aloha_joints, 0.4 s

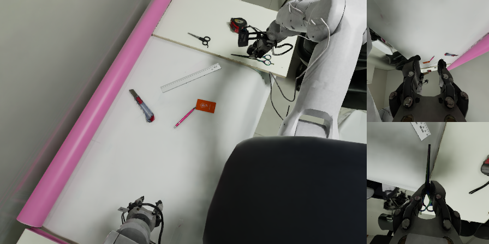R joints -92 38 20 -80 -1 -43 -15, 186 -703 93, 34 4 -94, 24 -97 5, 10. L joints 152 44 -158 -125 -171 13 43, 323 34 164, 12 -46 -88, 99 -4 16, 40. Camera 211 23 917, 15 -35 -92, -92 -39 0
[2.661, 0.767, -2.758, -2.189, -2.991, 0.234, 0.746, 0.33, -1.607, 0.667, 0.350, -1.401, -0.025, -0.753, -0.266, 0.09]

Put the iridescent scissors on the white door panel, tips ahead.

[2.661, 0.767, -2.758, -2.189, -2.991, 0.234, 0.746, 0.33, -1.638, 0.575, 0.259, -1.245, 0.175, -0.800, -0.200, 0.00]
